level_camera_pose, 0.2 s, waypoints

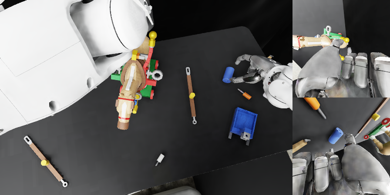R 357 673 344, -35 93 14, -42 -2 -91, 68, tips -49 -62 197, -46 -142 197, -18 -80 94, 2 -81 88, 23 -81 82. L -56 387 321, -47 76 44, 68 -1 73, 31, tips -41 80 195, -40 119 195, -17 77 97, 3 78 91, 24 78 85. Camera 727, 0 94 34, 100 0 0
R589668336465593514458498409068t500500500i500500500m500500500r500500500l500500500 L486597330453576544568499573031t500500500i500500500m500500500r500500500l500500500

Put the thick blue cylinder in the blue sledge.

R589668336465593514459498409071i500501500 L486597330453576545568499573033
